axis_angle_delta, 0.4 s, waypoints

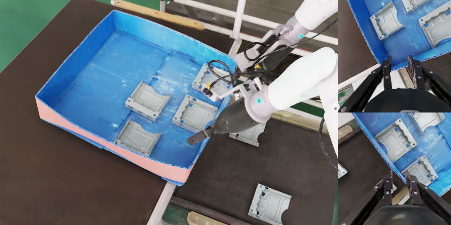R 553 -101 369, 45 15 -88, 74 -62 27, 28. L 591 131 379, 56 2 -83, -41 -86 -30, 39. Camera 431 698 1239, 24 -57 -79, -92 -39 0

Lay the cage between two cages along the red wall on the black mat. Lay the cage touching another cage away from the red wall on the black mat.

right position: 5.0 1.5 -2.7; rotation: 0.43 0.01 -0.90 37.5; gripper: 2.9
left position: 9.2 2.3 -3.8; rotation: -0.30 -0.58 0.76 21.2; gripper: 3.9
